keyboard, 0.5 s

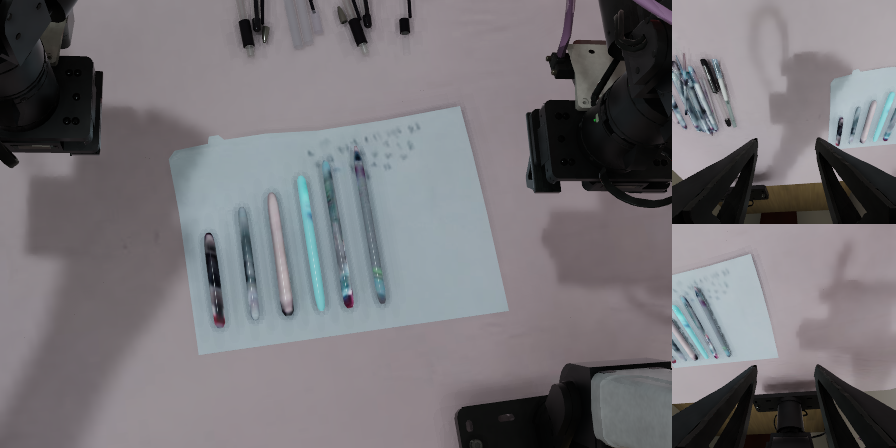R 291 709 255, 0 100 -1, 100 0 4, 57. L -155 709 267, 0 100 -1, 100 0 4, 58. Camera 851, 12 95 28, 99 -12 0

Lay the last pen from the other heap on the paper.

R> f1
